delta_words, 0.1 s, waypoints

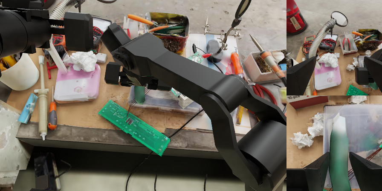R -10 511 316, 3 93 36, 99 2 -13, 31. L -177 279 308, 7 62 78, 99 2 -11, 86. Camera 575, 0 89 46, 100 0 0

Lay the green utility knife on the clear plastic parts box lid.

R down 2 tipaway 0 open 15 L right 0 tipaway 0 open 1
